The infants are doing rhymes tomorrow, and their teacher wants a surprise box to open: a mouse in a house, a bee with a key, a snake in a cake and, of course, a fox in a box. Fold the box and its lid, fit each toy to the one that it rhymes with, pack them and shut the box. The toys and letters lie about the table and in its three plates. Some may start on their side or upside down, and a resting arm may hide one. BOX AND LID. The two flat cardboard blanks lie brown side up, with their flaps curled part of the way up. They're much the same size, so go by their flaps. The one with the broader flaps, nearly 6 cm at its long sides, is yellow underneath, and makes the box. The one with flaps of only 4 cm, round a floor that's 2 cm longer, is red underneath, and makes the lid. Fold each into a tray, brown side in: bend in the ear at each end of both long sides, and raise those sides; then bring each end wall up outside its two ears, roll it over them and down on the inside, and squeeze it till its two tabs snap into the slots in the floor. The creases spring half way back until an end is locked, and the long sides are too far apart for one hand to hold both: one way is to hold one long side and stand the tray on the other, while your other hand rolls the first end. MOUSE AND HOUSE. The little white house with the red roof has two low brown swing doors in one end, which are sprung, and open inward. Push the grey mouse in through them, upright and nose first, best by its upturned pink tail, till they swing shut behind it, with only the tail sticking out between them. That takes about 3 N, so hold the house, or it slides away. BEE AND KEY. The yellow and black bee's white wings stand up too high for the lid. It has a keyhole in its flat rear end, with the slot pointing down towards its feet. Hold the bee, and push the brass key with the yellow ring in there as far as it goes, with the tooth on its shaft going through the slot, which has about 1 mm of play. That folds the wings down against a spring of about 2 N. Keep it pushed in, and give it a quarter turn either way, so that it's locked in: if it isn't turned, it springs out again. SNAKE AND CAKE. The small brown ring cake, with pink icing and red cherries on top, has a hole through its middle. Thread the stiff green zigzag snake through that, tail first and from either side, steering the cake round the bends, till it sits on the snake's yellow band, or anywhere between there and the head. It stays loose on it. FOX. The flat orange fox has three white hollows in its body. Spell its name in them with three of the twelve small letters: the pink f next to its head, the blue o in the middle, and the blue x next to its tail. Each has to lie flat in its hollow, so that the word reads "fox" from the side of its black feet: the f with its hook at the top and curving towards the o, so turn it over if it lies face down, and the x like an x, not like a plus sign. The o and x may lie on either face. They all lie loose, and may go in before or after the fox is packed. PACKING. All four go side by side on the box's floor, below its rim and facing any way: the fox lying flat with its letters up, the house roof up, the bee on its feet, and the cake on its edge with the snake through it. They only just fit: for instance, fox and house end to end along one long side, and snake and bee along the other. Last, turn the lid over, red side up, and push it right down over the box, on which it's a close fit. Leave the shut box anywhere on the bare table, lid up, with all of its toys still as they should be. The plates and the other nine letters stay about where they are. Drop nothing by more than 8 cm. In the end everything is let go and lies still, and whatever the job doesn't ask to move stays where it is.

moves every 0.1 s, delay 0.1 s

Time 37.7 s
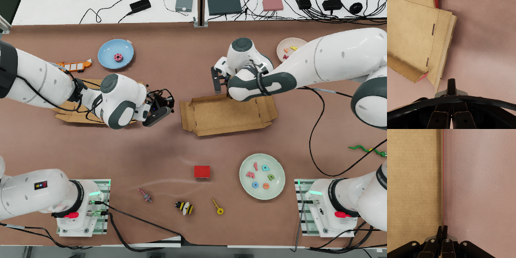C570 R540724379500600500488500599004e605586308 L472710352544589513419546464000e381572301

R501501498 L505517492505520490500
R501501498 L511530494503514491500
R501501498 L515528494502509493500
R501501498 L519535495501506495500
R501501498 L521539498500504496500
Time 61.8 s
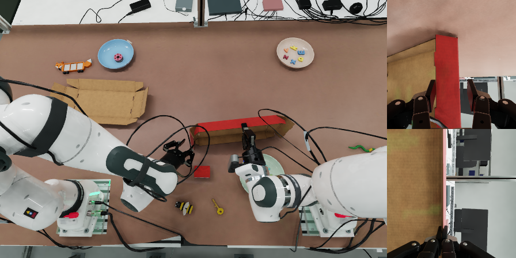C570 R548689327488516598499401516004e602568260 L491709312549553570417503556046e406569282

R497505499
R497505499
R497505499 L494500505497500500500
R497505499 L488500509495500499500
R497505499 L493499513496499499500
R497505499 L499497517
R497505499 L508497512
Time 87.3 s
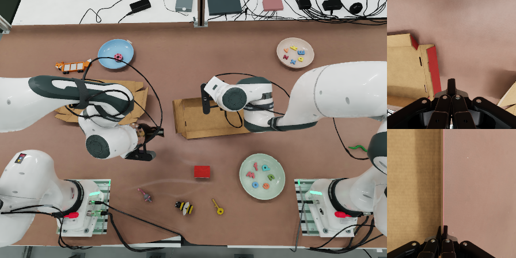C570 R527706369496585552491447585004e598574282 L459703327527585546404523514000e374561275

R523465471519499503496 L507511483517502504500
R523464471520499503496 L506512483517502504500
R520463468521500503496 L507514482517503505500
R518462466521500503496 L508515483517502505500
R516463464521500503496 L508517484518501506500
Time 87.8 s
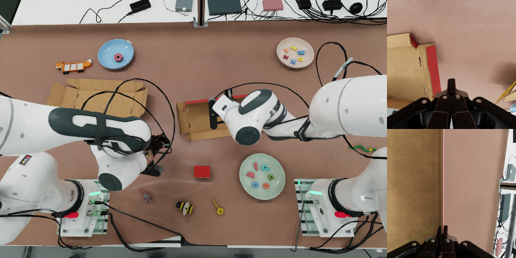C570 R532698362493570571492429570004e604569274 L463703320525575561403517519000e379561273

R514465462522499503496 L508518484518501506500
R512468461522499503496 L509518485518501506500
R512472461522498503496 L511517486518500506500
R510478471516498503496 L509514493514500504500
R509482474515498502496 L506512500509500503500
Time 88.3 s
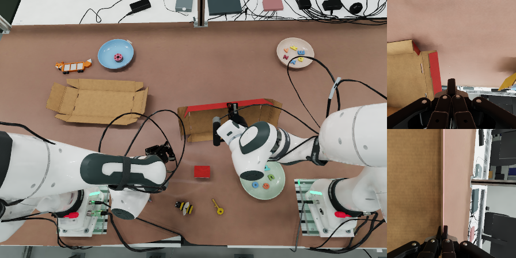C570 R535689349492546589495411545004e608565266 L468706311523561576403507524000e396562261

R509483477514498502496 L502510506505500502500
R508484478514498502496 L498507509502499502500
R506487483511498502496 L497505508
R505490486510498502496 L496505507
R505492488509499501496 L496505507
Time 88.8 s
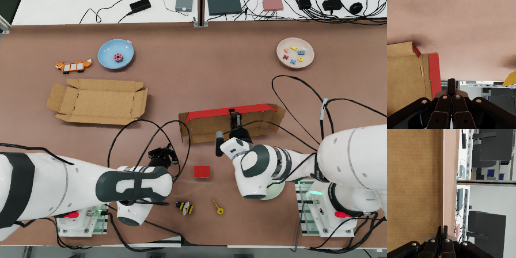C570 R536686341491533594496405532004e607565263 L470708310523557579403504525000e403564256

R505493488509499501496 L496505506
R505494487509499501496 L498504504
R505495487508499501496 L500503501
R506495486508500501496 L501502499
R506496487507500501496 L502502498
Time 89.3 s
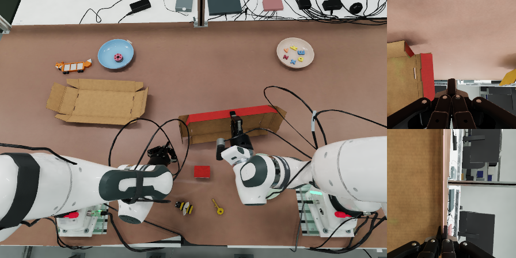C570 R536685338489523597497403522004e604567260 L468708312521556580403502524000e404564255

R506496489505500501496 L501501498
R506497492
R506497494
R506497494
R506496494
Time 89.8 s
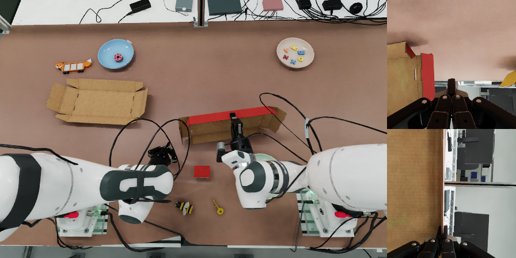C570 R536685336488518598497402518004e601568259 L469709312521557579403503524000e404565255

R506497495
R506497496
R505498498
R504498500
R503498501
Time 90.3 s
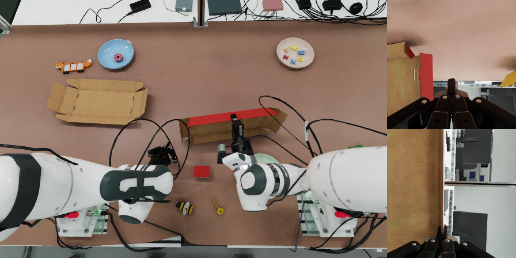C570 R537684335489517598498401517004e601568258 L469709312521557579403503524000e404565255

R502497501
R502498501
R501498501
R500498501
R499498501
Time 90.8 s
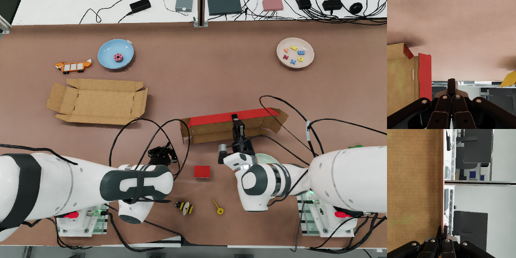C570 R538684335489517598498401517004e602568258 L469709312521557579403503524000e404565255

R499499501
R499499501
R499499501
R499499501
R499500501
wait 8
R499502495 L500500505
R499503490 L499500510
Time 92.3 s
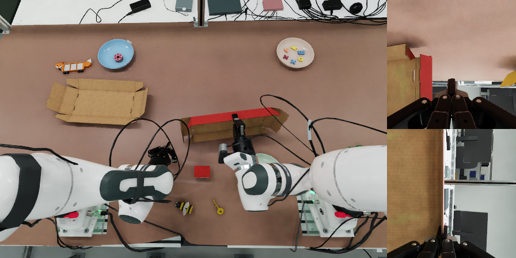C570 R538684335489517598498401517004e603567259 L469709312521557579403503524000e404565255

R499507493 L498501514
R500511496 L497502516
R500510499 L498502512
R501513500 L498502508
R500516501 L500502504
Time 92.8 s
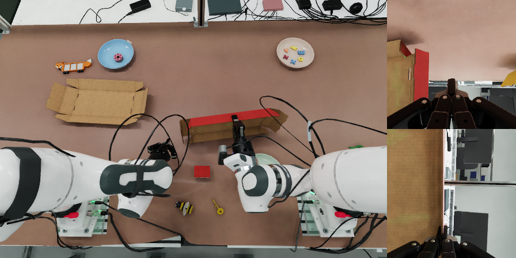C570 R538684334489518598498402517004e603567258 L468709316522557579403503524000e404565256

R500517502 L501501502
R500519502 L501501502
R500521501 L501501502
R499522500 L501501502
R499523500 L501501502
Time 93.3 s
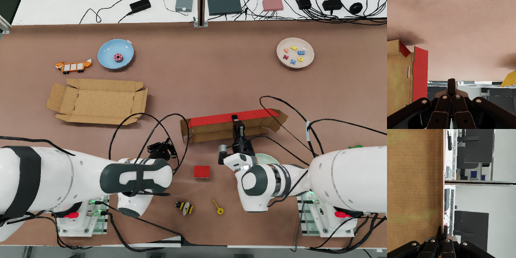C570 R538685334489518598498402518004e602568258 L468709316522557579403503524000e404565256

R499521500 L501501501
R499519500 L502501501
R498517500 L502501500
R498515499 L502501500
R498513499 L502501500
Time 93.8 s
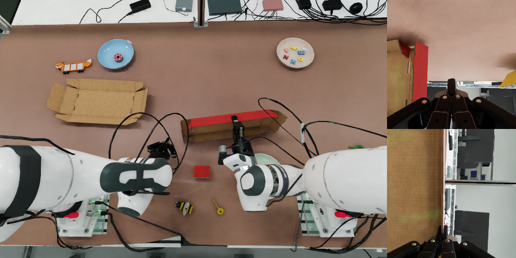C570 R538688334489518598498402517004e599569258 L468709317521557579403503524000e404565256

R498510499
R499508499
R499508498
R499508497
R499508497
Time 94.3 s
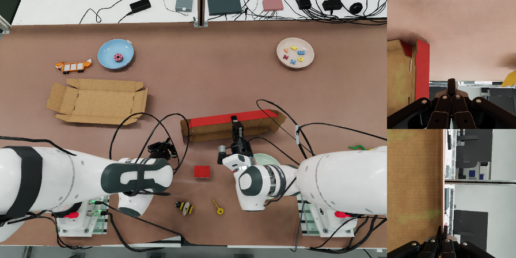C570 R538689335490516598498401516004e596571258 L468709317521557579403503524000e405565256

R499508497
R499507497
R499507496
R499507496
R499507496
R499507496
R499507495497499500496 L504501509500507499500
R499507494496499500496 L508502518500515498500
R500507493495499500496 L508503529500515498500
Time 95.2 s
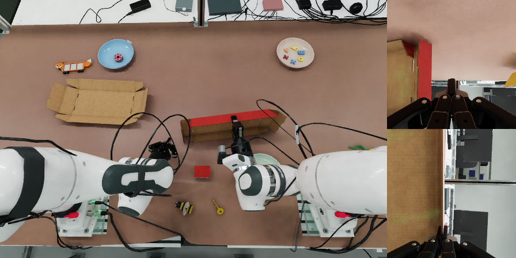C570 R538689335490516598498401516004e596571258 L470709318526556578404504529000e406565256

R500507491494499500496 L504504535500512500500
R500507491494499500496 L509503533500508501500
R500507492494499500496 L518502529500506500500
R500507492494499500496 L529501520501506500500
R500507492494499500496 L536502514501506500500
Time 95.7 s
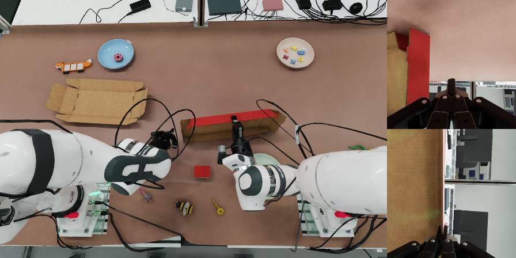C570 R538689335490516598498401516004e596571258 L474710329538557573410505542000e409566259

R500507491494499500496 L534501498501507500500
R500507491494499500496 L530501485501507499500
R500507491494499500496 L526499475501507499500
R499507491494499500496 L528496469501506498500
R499507491494499500496 L523492469501507497523
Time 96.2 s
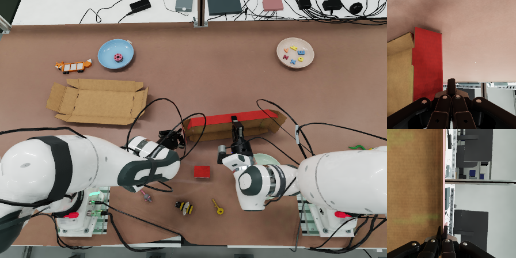C570 R538689335490516598498401516004e596571258 L481711328541557571412504548000e414569257

R499506492494499500496 L514491471501507497523
R500506492494499500496 L506492482502504498540
R500506492494499500496 L503491491502503498532
R500506492494499500496 L508490497502503497518
R500506492494499499496 L512490500502503497506
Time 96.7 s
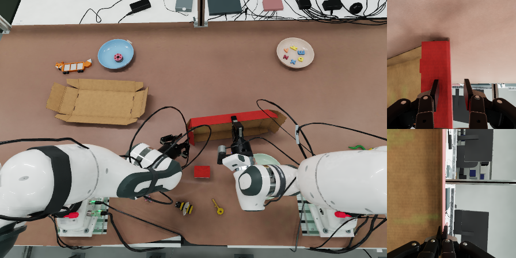C570 R538689335490516598498401516004e596571258 L486712320546558567416504554041e414569254

R500506492495499499496 L517490501502503497500
R500506492495499499496 L521491502501504497500
R500506492495499499496 L522493503501503497500
R500506492495499499496 L522495504501503498500e510506491
R500506492495499499496 L517496504
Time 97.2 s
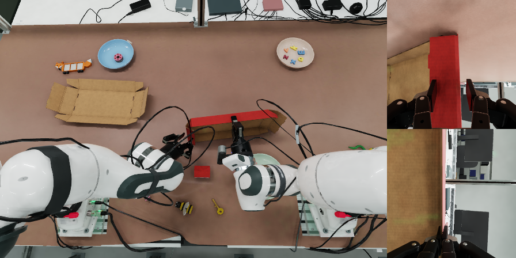C570 R538689335490517598498401516004e596571258 L490710320550557566418506557043e415569254

R500506492495499499496 L516497505
R500506492495499499496 L515496505
R500506492495499499496 L515496504
R500506492495499499496 L515495504
R500506492495499499496 L516495504
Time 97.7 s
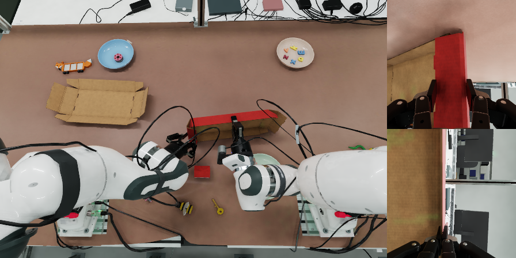C570 R538689335490517598498401516004e596571258 L494711321550557565419505558043e418571253

R500506492495499499496 L517494504501502498500
R500506492495499499496 L515494504
R500506492495499499496 L513493503
R500506492495499499496 L511493503
R500506492495499499496 L511492503
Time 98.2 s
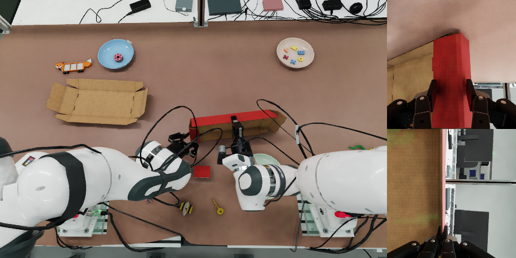C570 R538689335490517598498401516004e596571258 L496711321551557565419505558043e419572252

R500506492495499499496 L511492502
R500506492495499499496 L511492502
R500506492495499499496 L510492502
R500506492495499499496 L508494502
R500506492495499499496 L506495501
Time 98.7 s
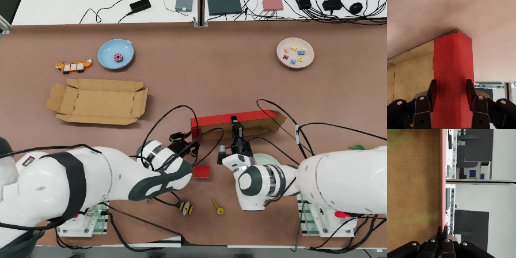C570 R538689335490517598498401516004e596571258 L497711322551556565419506559043e420572252

R500506492495499499496 L504496500
R499506492495499499496 L504497499
R499506491495499499496 L504497499
R499506491495499499496 L504497499
R499506491495499499496 L504497499
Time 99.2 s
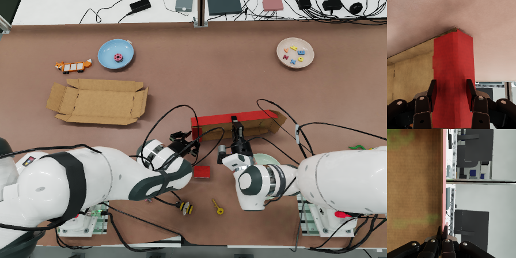C570 R538689335490517598498401517004e596571258 L497710322551556565419506559043e420573251

R499506491495499499496 L504497499
R499506491495499499496 L504497499
R499505491495499499496 L503497499
R498505491495499499496 L503497499
R498505491495499499496 L503497499
R498505491495499499496 L503497499
R498505491495498499496 L503498499
R498505491495498499496 L502498500
R498505491495498499496 L502498500
R498505491495498499496 L502498500
R498505491495498499496 L502498500
R498505491495498499496 L502498500
R497505490495498499496 L502498499
R497505490495498499496 L502498499
R497505490495498499496 L502498500
R497505490495498499496 L502498500
R497505490495498499496 L501498500
R497505490495498499496 L501498500
R497505490495498500496 L501498500
R497505490495498500496 L501498500
R497505489495498500496 L501498500
R497504487495498500496 L501498500
R497504486495498500496
R497504485495498500496
R498503483495498499496
R498503482495498499496
R497503483495498499496
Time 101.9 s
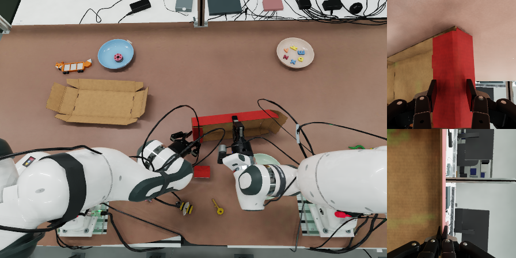C570 R539689335491517598499401517004e597571258 L498710322552556565420506559043e420573251

R496503484495497499496
R496503485495497499496
R496503485495497499496
R496503485495497499496
R496503485495497499496
R496503485495497499496
R496503485495497499496
R496503485495497499496
R496503485495497499496
R496503485495497499496
R496503485495497499496
R496503485495497499496
R496503485495497499496
R496503485495497499496
R496503485495497499496 L499499502500494500500
R495503485495497499496 L500499503500488501500
R495503485495497499496 L500500504500483502494
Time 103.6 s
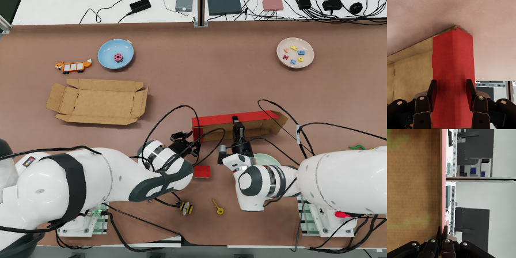C570 R540689335492517598499401517004e597571258 L499709322551555566419507558043e420573251

R495503485495497499496 L499502504501481504494
R495503485495497499496 L498504504500481505493
R495503486495496499496 L500505504500481505500
R495503486495496499496 L499505503500487504500
R495503486495496499496 L499506503500493504500
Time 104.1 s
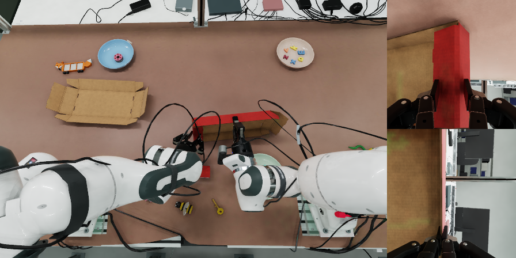C570 R540689335492517598499401517004e597571258 L499708323536556575408507539036e421574248

R495503486495496499496 L499506502500497503500
R495503486495496499496 L499506502500497504500
R495503486495496499496 L499506502500498504500
R495503486495496499496 L499506502500498504500
R495503486495496499496 L499506502500498504500
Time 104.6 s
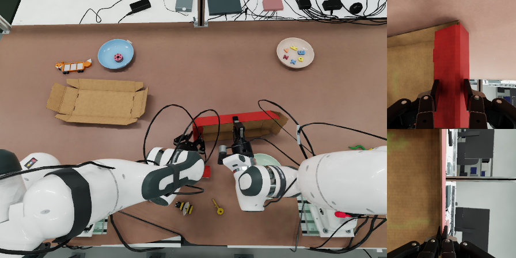C570 R540689335492517598499401517004e597571258 L499708323532555577406507535036e422575246

R495503486495496499496 L499506502499498504500
R495503486495496499496 L499505502499498504500
R495503486495496499496 L499505502499498504500
R495503486495496499496 L499505502499498503500
R495503486495496499496 L499506502499498503500
R495503486495496499496 L499506502499498503500
R495503486495496499496 L499506502499498503500
R495503486495496499496 L499506502499498503500
R495503486495496499496 L499506502499498503500
R495503486495496499496 L499506502499498503500
R495503486495496499496 L499506502499498503500
R495503486495496499496 L499506502499498503500
R495503486495496499496 L499506502499498503500
R495503486495496499496 L499506502499498503500
R495503486495496499496 L499506502499498503500
R495503486495496499496 L498506503499493504500
R495503486495496499496 L498506504499488504500
R495503486495496499496 L498506504499485505494
R495503486495496499496 L497507505500484505494
R495503486495496499496 L496507505500483505492
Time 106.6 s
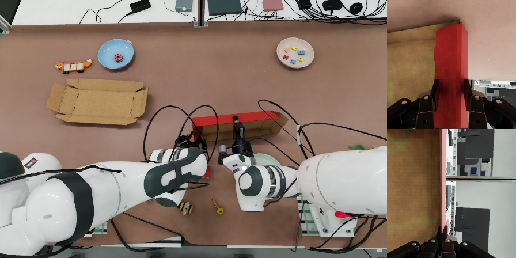C570 R540689335492517598499401517004e597571258 L499708323523556580403506524033e423576245

R495503486495496499496 L498507504499483505500
R495503486495496499496 L497508504498483506495
R495503486495496499496 L497509504498484505500
R495503486495496499496 L496509504497485505493
R495503486495496499496 L496510504496485505500
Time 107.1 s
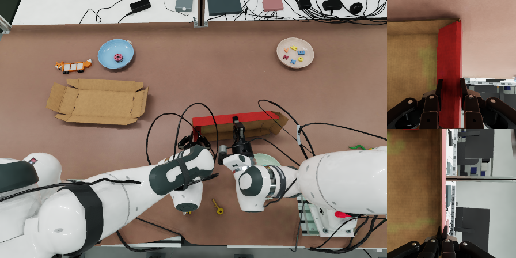C570 R540689334492517598499401517004e597571258 L498707324505555584400505503025e426579243

R495503486495496499496 L496510504496488505493
R495503486495496499496 L497510504496491504500
R495503486495496499496 L496510503496493504494
R495503486495496499496 L497510503495495504500
R495503486495496499496 L497510503495496504500
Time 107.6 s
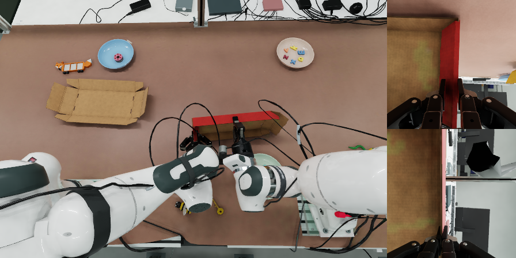C570 R540689334492517598499401517004e597571258 L497707324495554584400503492017e428581243

R495503486495496499496 L498510503495497503500e507506501
R495503486495496499496 L498510503495497503500
R495503487495496499496 L498510503495498503500
R495503487495497499496 L498510503496499503500
R495503487495497499496 L498510503497499502500
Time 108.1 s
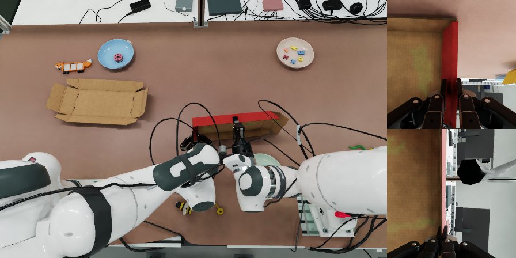C570 R540689334492517598499401517004e597571258 L497707324492555583401502489016e429581243

R495503487495497499496 L499510503497500502500
R495503487495497499496 L499510503497500502500
R495503487495497499496 L499510503497500502500
R495503487495497499496 L499510503498500502500
R495503487495497499496 L499510503
R495503487495497499496 L499510503
R495503487495497499496 L499510502
R495503487495497499496 L499510502
R495503487495497499496 L499510502
R495503487495497499496 L499510502497500502500
R495503487495497499496 L499509502497500502500
R495503487495497499496 L499510502497500502500
R495503487495497499496 L499510502
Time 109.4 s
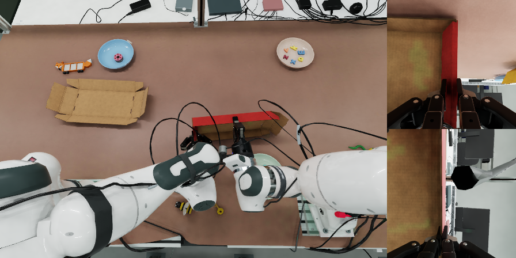C570 R540689334492517598499401517004e597571258 L497707324491556583401502488015e429581243

R495503487495497499496 L499509502
R495503487495497499496 L499510502
R495503487495497499496 L499510502
R495503487495497499496 L499509502498500501484
R495503487495497499496 L499509502498500501484
R495503487495497499496 L499509502498500501484
R495503487495496499496 L499509502
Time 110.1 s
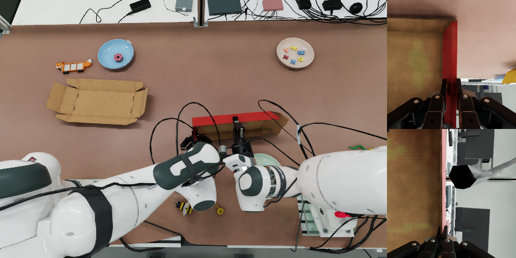C570 R540689334492517598499401517004e597571258 L497707324491556583401501488014e429581243

R495503487495496499496 L499509502
R495503487495496499496 L500509501
R495503487495496499496 L500509501497501501490
R495503487495496499496 L500509501497501501490
R495503487495496499496 L500509501497501501490
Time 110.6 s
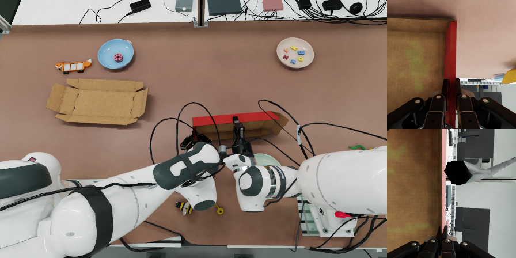C570 R540689334492517598499401517004e597571258 L496707324491555583401501488012e429581243

R494503487495496499496 L500509501497501501490
R494503487495496499496 L500509501497501501490
R495503487495496499496 L500509501497501501490
R494503487495496499496 L500509501497501501490
R494503487495496499496 L500509501497501501490
R495503487495496499496 L500509501497501501490
R494503487495496499496 L500509501497501501490
R494503487495496499496 L500509501497501501490
R495503487495496499496 L500509501497501501490
R494503487495496499496 L500509501497501501490
R494503487495496499496 L500509501497501501490
R494503487495496499496 L500509501497501501490
R495503487495496499496 L500509501497501501490
R494503487495496499496 L500509501497501501514
R494503487495496499496 L500509501497501501507
R494503487495496499496 L500509501497501501507
R495503487496497499496 L497510501497500502500
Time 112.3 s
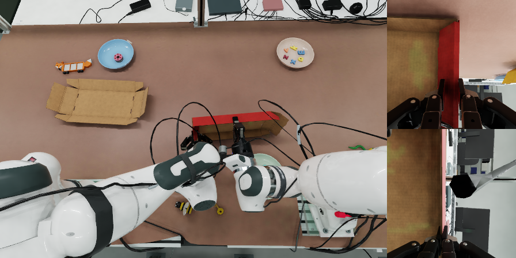C570 R540689334492517598499402517004e597571258 L497707324491555583401502488021e429581243

R495503487496496499496 L496510501
R495503487496496499496 L497510500
R495503487496496499496 L497510500
R495503487496496499496 L497509500
R495503487496496499496 L497509500
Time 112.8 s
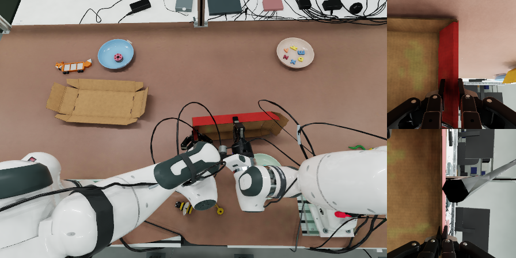C570 R540689334492517598499402517004e597571258 L497707325491556583401501488019e429581243

R495503487496496499496 L497509500
R495503487496496499496 L497509500
R495503487496496499496 L497509500
R495503487496496499496 L497509502
R495503487496496499496 L496509504
R495503487496496499496 L496509506
R495503487496496499496 L496509507
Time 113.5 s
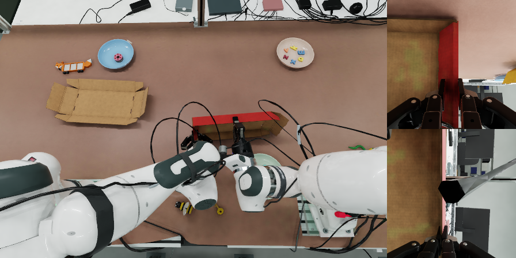C570 R540689334492517598499402517004e597571258 L497708325490556582401500488019e429581243

R495503487496496499496 L496509507
R495503487496496499496 L496507505
R495503487496496499496 L496506504
R495503487496496499496 L496505503
R495503487496496499496 L496505503
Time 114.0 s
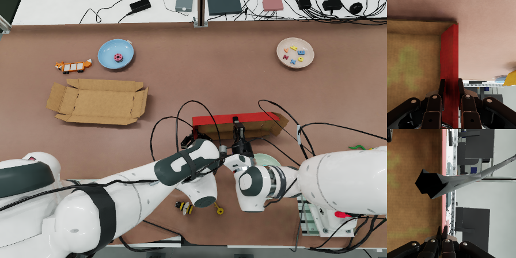C570 R540689334492517598499402517004e597571258 L497709326490557582401500488019e430582243

R495503487496496499496 L496505503
R495503487496496499496 L496505503
R495503487496496499496 L496505503
R495503487496496499496 L496505503
R495503487496496499496 L496505503
R495503487496496499496 L496505503
R495503487496496499496 L496505503
R495503487496496499496 L496505503
R495503487496496499496 L496505503
R495503487496496499496 L496505503
R495503487496496499496 L496505503500500500480
R495503487496496499496 L496505503500500500480
R494503487496496499496 L497505502500500500482
R494503487495496499496 L499504502499501500487
R494503487495496499496 L499504502499501500487
